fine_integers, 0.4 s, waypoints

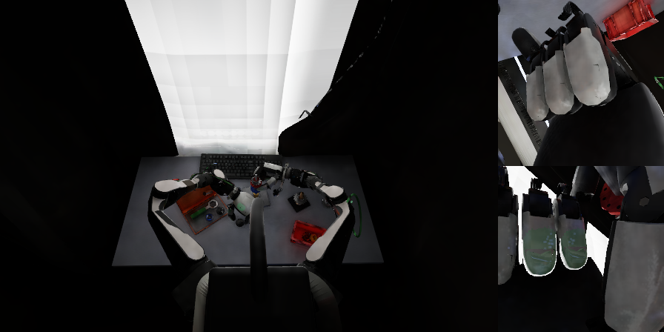R 414 -5 128, -65 73 21, -74 -67 0, 21, tips 38 93 75, 40 49 82, 18 74 8, 34 71 -5, 48 69 -18. L 276 68 36, -63 22 -75, -33 -94 0, 41, tips 28 -102 90, 32 -39 97, 16 -73 20, 28 -76 2, 48 -71 -4. Camera -169 15 1170, 55 1 -83, 2 -100 0
41373,-481,12816,-15136,6780,18680,2077,3769,9301,7492,4014,4932,8238,1794,7385,822,3422,7140,-536,4785,6944,-1780,27591,6777,3590,-27930,4715,10602,4076,2842,-10229,8995,3225,-3888,9702,1588,-7279,2033,2797,-7602,223,4765,-7140,-386

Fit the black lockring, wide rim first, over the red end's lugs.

41371,-482,12816,-15129,6786,18683,960,3769,9308,7493,4014,4924,8241,1795,7385,823,3422,7140,-536,4784,6944,-1781,27552,6838,1549,-28019,4569,10636,4646,2855,-10149,8982,3230,-3974,9678,1585,-7278,2029,2797,-7602,222,4765,-7140,-386
